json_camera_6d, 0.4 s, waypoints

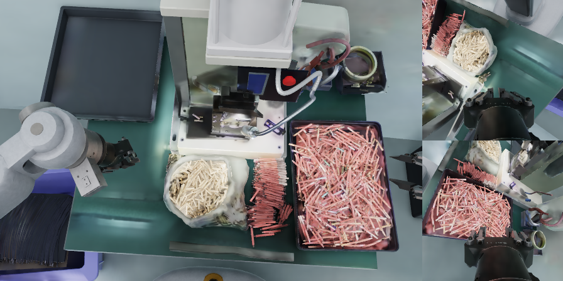R 393 62 897, -49 -14 86, -6 -98 -19, 48. L -169 48 927, 29 17 94, -84 51 17, 13. Camera 1009, 0 -34 -94
{"right": {"position": [0.393, 0.062, 0.897], "rotation": [-0.869, 0.144, -0.474, -0.058, -0.980, -0.192], "gripper": 0.048}, "left": {"position": [-0.169, 0.048, 0.927], "rotation": [0.449, 0.845, -0.289, -0.845, 0.507, 0.169], "gripper": 0.013}}

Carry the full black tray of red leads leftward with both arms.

{"right": {"position": [0.400, 0.054, 0.905], "rotation": [-0.847, 0.307, -0.433, -0.242, -0.949, -0.201], "gripper": 0.041}, "left": {"position": [-0.130, 0.068, 0.916], "rotation": [0.304, 0.897, -0.322, -0.905, 0.378, 0.198], "gripper": 0.012}}
